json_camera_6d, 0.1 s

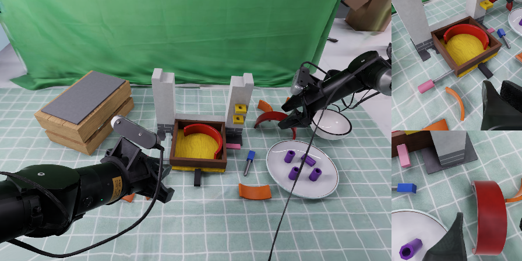R 255 -43 669, -55 41 73, 37 -66 65, 72. L -67 71 456, 44 -2 90, 81 44 -39, 16. Camera 517, 3 -68 -73
{"right": {"position": [0.255, -0.043, 0.669], "rotation": [-0.746, -0.629, -0.219, 0.368, -0.663, 0.652], "gripper": 0.072}, "left": {"position": [-0.067, 0.071, 0.456], "rotation": [0.390, -0.896, -0.210, 0.808, 0.443, -0.388], "gripper": 0.016}}

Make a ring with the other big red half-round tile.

{"right": {"position": [0.250, -0.043, 0.671], "rotation": [-0.737, -0.637, -0.223, 0.378, -0.663, 0.646], "gripper": 0.030}, "left": {"position": [-0.066, 0.071, 0.456], "rotation": [0.390, -0.896, -0.210, 0.808, 0.443, -0.389], "gripper": 0.014}}
